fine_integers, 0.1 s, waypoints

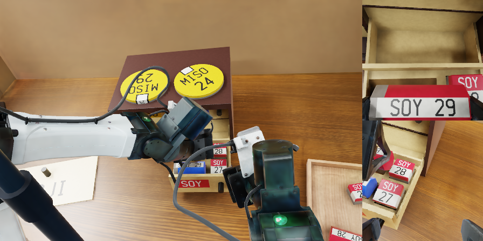R 266 -179 162, 80 28 -53, 38 -92 9, 62. L 356 -44 109, 65 -7 -76, 6 -99 14, 75. Camera -116 -201 700, 66 24 -71, 18 -97 -16
26578,-17897,16160,-25903,-5834,-14577,6243,35577,-4409,10876,28461,1574,10367,7524

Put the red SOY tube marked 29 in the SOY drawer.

26703,-18401,16570,-25918,-5497,-14825,6232,35857,-2712,10084,28934,1894,10846,3470
